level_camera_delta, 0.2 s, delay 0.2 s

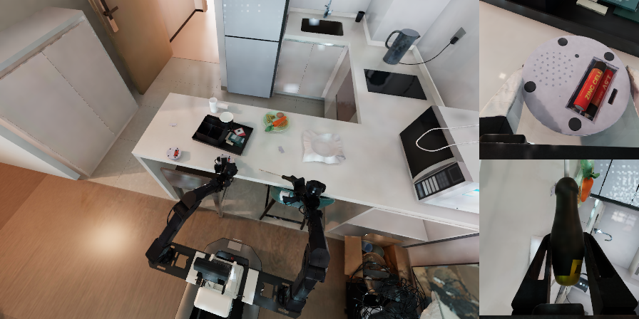R 276 877 421, -22 46 86, -23 -88 41, 28. L -86 979 596, -9 34 93, 100 0 9, 89. Camera 1023, 0 85 53, 100 0 0

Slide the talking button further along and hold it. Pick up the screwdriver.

R499502500499499500472 L495510501499497500459
